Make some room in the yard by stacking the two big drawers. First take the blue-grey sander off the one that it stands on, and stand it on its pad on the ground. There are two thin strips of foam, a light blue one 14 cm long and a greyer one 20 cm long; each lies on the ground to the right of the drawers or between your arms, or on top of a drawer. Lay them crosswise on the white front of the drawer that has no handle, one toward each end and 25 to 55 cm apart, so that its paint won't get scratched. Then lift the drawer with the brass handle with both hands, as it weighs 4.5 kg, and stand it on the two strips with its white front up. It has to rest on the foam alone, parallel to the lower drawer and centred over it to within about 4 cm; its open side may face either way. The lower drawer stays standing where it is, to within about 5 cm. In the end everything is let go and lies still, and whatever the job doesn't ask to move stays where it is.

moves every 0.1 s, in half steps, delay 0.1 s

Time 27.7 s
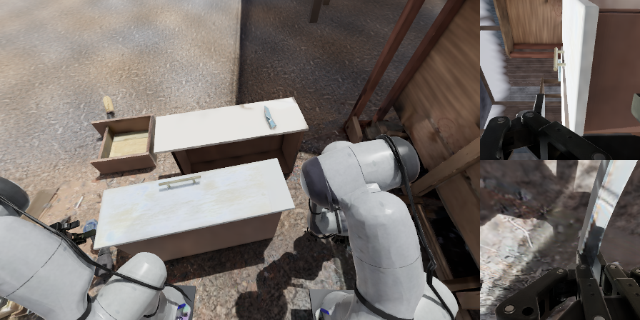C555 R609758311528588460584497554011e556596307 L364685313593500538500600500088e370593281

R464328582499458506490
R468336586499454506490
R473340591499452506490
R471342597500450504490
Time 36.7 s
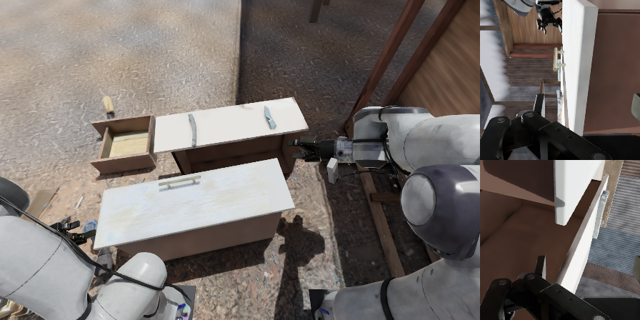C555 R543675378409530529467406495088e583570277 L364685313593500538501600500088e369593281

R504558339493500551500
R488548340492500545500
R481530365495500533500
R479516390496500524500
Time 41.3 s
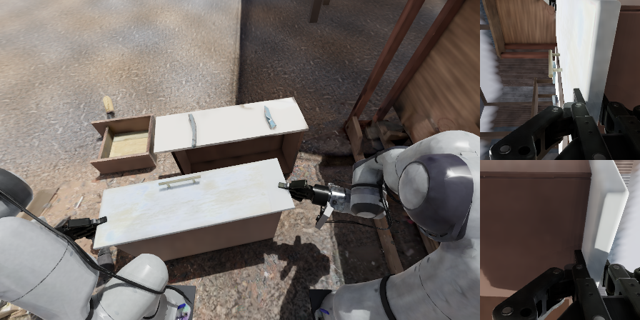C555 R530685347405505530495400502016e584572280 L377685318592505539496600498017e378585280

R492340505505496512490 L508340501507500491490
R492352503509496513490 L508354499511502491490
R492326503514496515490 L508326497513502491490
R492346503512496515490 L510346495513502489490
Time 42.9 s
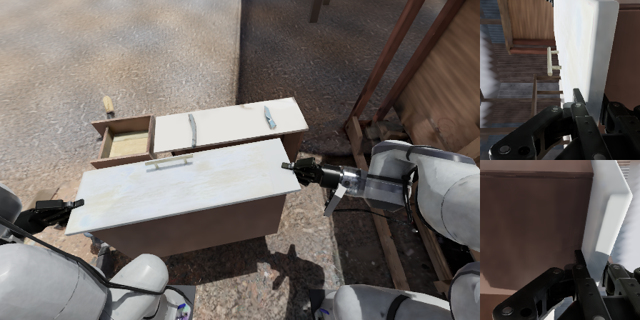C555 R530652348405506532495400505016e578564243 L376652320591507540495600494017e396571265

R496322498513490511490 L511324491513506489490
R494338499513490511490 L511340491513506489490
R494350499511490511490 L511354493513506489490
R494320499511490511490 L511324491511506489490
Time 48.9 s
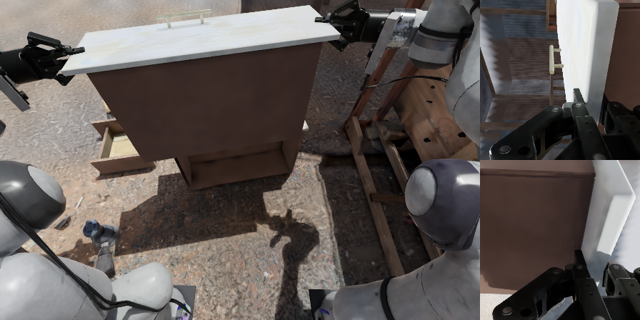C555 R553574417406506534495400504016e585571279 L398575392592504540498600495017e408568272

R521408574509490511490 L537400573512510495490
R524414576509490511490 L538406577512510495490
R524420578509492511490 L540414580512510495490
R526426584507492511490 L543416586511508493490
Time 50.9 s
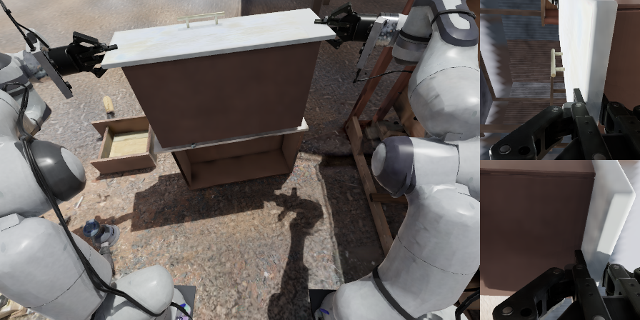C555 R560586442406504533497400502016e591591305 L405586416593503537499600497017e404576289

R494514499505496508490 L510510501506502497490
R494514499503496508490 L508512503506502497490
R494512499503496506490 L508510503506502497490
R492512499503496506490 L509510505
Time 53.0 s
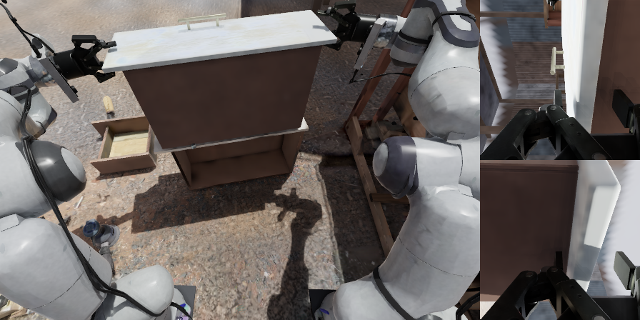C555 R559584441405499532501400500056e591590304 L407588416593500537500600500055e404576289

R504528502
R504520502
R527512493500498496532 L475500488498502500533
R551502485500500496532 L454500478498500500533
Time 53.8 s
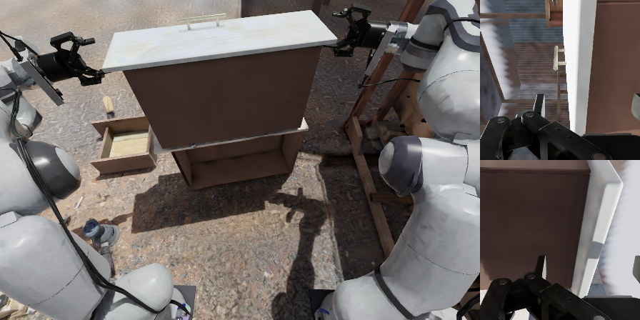C555 R570588438405498530502400500088e596592304 L395587411593499537501600501088e400578289

R557500484 L450504485
R526500495499500494500 L482502496
R504502504499500494500
R499502506499500494500 L506498503
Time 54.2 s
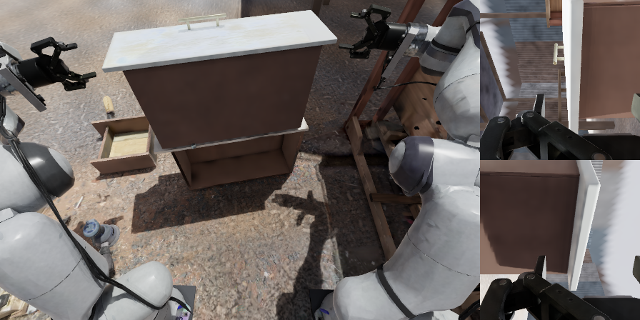C555 R580588434405497530503400499088e600592303 L386588408593499537500600502088e396580290

R501500506499500494500 L508498501
R501500506499500494500 L508498501
R503498506499500494500 L506500501
R502500504 L504500502
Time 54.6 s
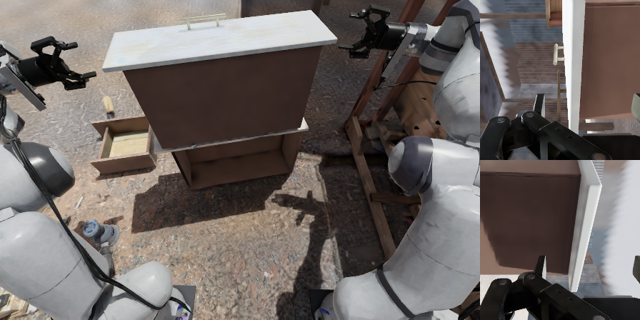C555 R579588434405498530502400499088e600592303 L386588408593499536501600501088e395580291

R502500504
hold
hold
hold
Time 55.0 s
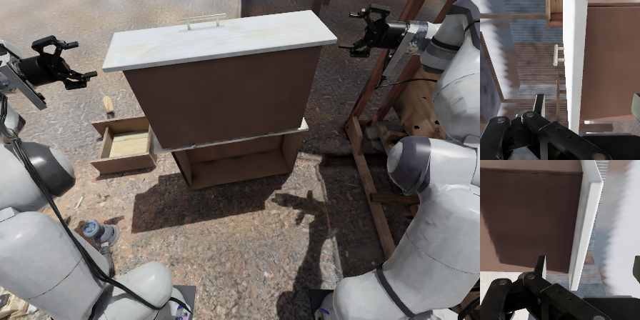C555 R580588435405500530500400499088e600593304 L387588408593499536501600500088e396580291

hold
hold
hold
hold
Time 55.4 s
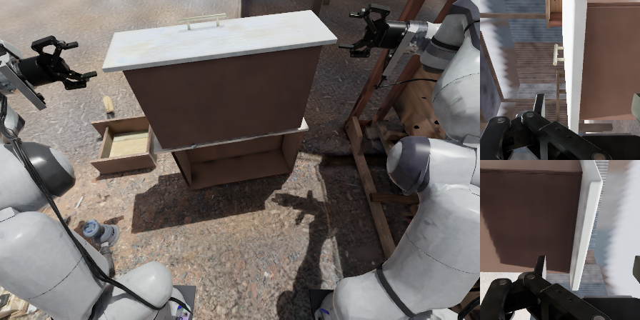C555 R580588435405500530500400500088e600593304 L387588408593499536501600500088e396580291

hold
hold
hold
hold
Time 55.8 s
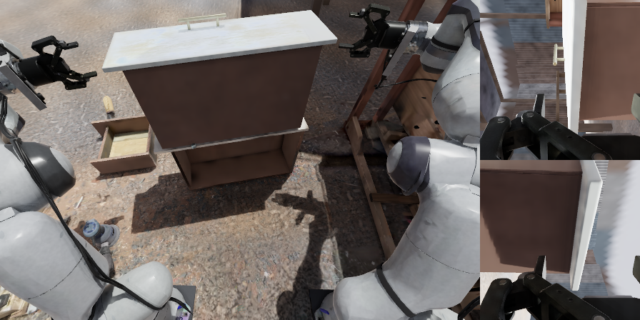C555 R580588435405500530500400500088e600593304 L387588408593499536501600500088e396580291

hold
hold
hold
hold
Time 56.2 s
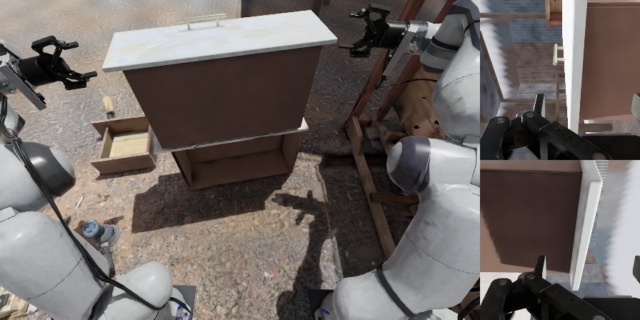C555 R580588435405500530500400500088e600593304 L387588408593499536501600500088e396580291

hold
hold
hold
hold
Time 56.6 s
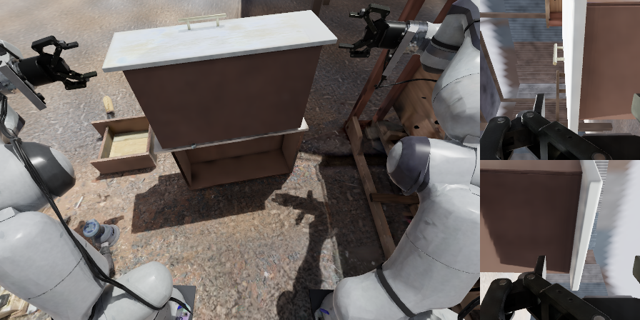C555 R580588435405500530500400500088e600593304 L387588408593499536501600500088e396580291

done
